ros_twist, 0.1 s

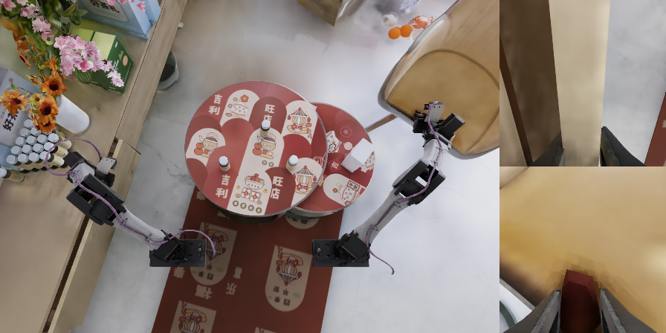R 546 -679 17, 79 -2 -61, -2 -100 1, 27. L 271 632 -38, 3 8 -100, -25 -97 -8, 20. Camera 6 31 1262, 25 0 -97, 0 -100 0

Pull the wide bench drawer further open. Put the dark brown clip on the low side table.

right_twist: {linear: {x: 0.000, y: 0.000, z: 0.022}, angular: {x: 0.00, y: 0.00, z: 0.00}}
right_gripper: {position: 0.000}
left_twist: {linear: {x: 0.000, y: -0.017, z: 0.000}, angular: {x: 0.00, y: 0.00, z: 0.00}}
left_gripper: {position: 0.000}
